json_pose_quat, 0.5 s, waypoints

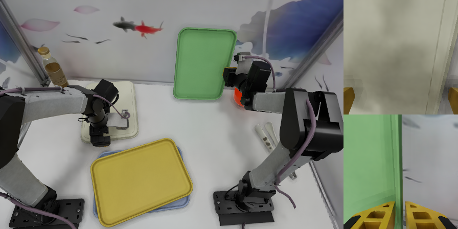R 479 -324 165, 94 16 -29, 15 -99 -5, 8. L 284 179 28, 19 2 -98, -97 -11 -19, 93. Camera -119 1 707, 57 -11 -82, -7 -99 9
{"right": {"position": [0.479, -0.324, 0.165], "rotation": [0.067, -0.801, -0.047, -0.593], "gripper": 0.008}, "left": {"position": [0.284, 0.179, 0.028], "rotation": [0.072, -0.744, 0.662, -0.065], "gripper": 0.093}}

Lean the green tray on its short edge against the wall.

{"right": {"position": [0.512, -0.332, 0.150], "rotation": [0.059, -0.793, -0.034, -0.605], "gripper": 0.000}, "left": {"position": [0.277, 0.182, 0.021], "rotation": [0.071, -0.741, 0.666, -0.057], "gripper": 0.094}}
